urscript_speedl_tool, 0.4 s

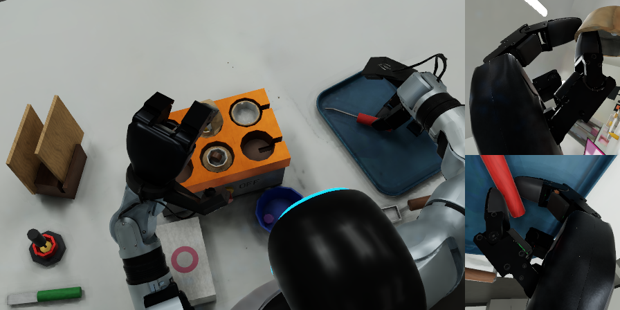R 269 930 503, -49 79 -37, 37 58 73, 16, tips 13 75 130, 13 95 129, -36 41 63. L -34 681 394, 49 11 86, -30 95 5, 2, tips 7 -85 125, 7 -89 125, -41 -45 60. Camera 950, 0 90 43, 100 0 0

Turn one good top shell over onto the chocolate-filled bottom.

speedl(in_tool([-0.002, 0.005, 0.007, 0.00, -0.01, 0.00]), a=5) # right
rq_move(255) # right
set_thumb([0.000, 0.000, 0.000]) # right
set_index([0.000, 0.000, 0.000]) # right
set_middle([0.000, 0.000, 0.000]) # right
speedl(in_tool([0.002, 0.002, 0.002, -0.01, 0.01, 0.00]), a=5) # left
rq_move(255) # left
set_thumb([0.000, 0.000, 0.000]) # left
set_index([0.000, 0.000, 0.000]) # left
set_middle([0.000, 0.000, 0.000]) # left
